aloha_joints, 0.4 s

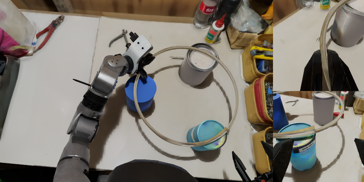R joints 39 -28 -48 -27 42 13 59, 167 -265 173, 86 44 -27, 45 -89 -1, 82. L joints -57 21 -12 14 -9 55 -37, 421 27 146, 59 -61 -53, -71 -71 2, 7. Camera 98 29 732, 32 5 -95, 16 -99 0
[-0.992, 0.363, -0.205, 0.251, -0.156, 0.955, -0.646, 0.08, 0.673, -0.490, -0.832, -0.463, 0.739, 0.235, 1.035, 1.00]

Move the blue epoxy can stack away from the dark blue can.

[-0.998, 0.358, -0.213, 0.250, -0.154, 0.960, -0.646, 0.00, 0.673, -0.490, -0.832, -0.463, 0.739, 0.235, 1.035, 1.00]
